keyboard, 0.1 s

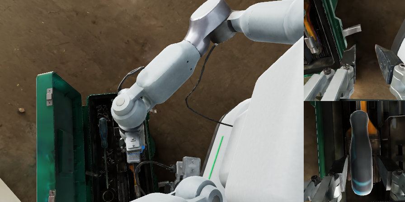R -63 942 85, -1 95 -32, -99 -5 -13, 40. L 75 868 -25, -8 100 6, 99 8 -8, 27. Camera 1100, 0 95 30, 100 0 0

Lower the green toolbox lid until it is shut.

R> a2 r17 w3 j1 z7
